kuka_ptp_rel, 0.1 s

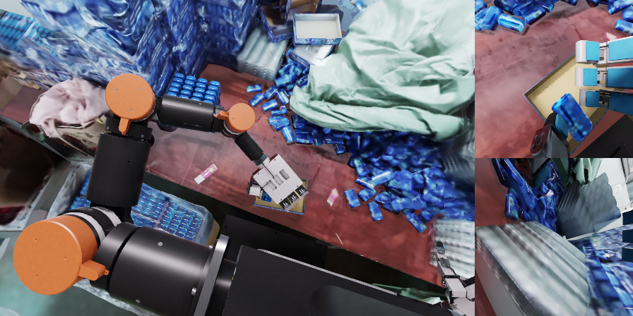R joints 91 -58 11 79 -105 -128 -41, 279 -477 146, 79 1 -61, -32 86 -40, 142, tips -102 -34 149, -164 -200 127, -134 -219 125, -105 -237 123. L joints -19 87 -160 85 -7 40 108, 296 105 68, 37 10 -92, 0 -99 -11, 19, tips -100 66 136, -95 108 131, -61 110 119, -33 120 109. Camera 85 158 939, 31 10 -95, 30 -95 0

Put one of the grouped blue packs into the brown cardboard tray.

L: PTP_REL {A1 0.79, A2 0.28, A3 0.23, A4 -0.41, A5 0.22, A6 -0.01, A7 0.54}
L: GRIP(18.2)
